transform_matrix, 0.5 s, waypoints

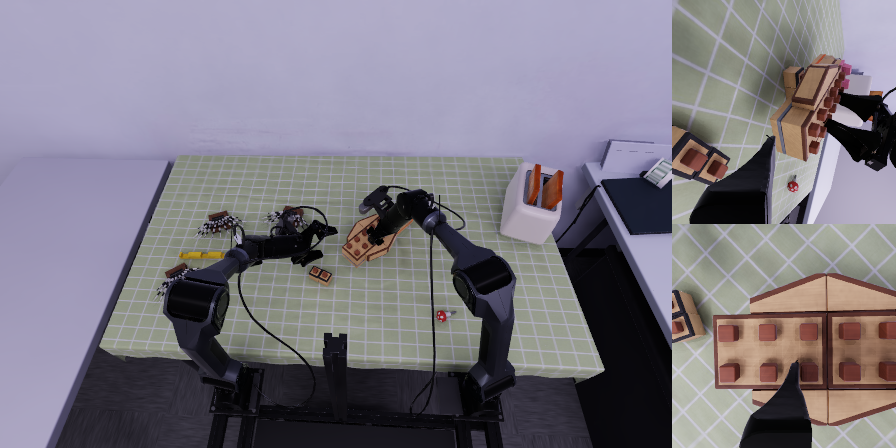R 408 -74 112, 24 25 -94, 71 -70 -1, 77. L 352 86 139, 41 -76 -50, 24 -44 86, 91. Camera -195 18 1016, 57 4 -82, 3 -100 -2
right matrix: 0.662 0.711 0.237 0.408 0.665 -0.703 0.252 -0.074 0.346 -0.009 -0.938 0.112; gripper: 0.077
left matrix: 0.878 0.244 0.412 0.352 0.479 -0.438 -0.761 0.086 -0.005 0.865 -0.502 0.139; gripper: 0.091

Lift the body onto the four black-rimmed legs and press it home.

right matrix: 0.660 0.712 0.240 0.406 0.665 -0.702 0.255 -0.074 0.350 -0.008 -0.937 0.110; gripper: 0.036
left matrix: 0.879 0.247 0.409 0.352 0.477 -0.434 -0.764 0.085 -0.012 0.866 -0.499 0.138
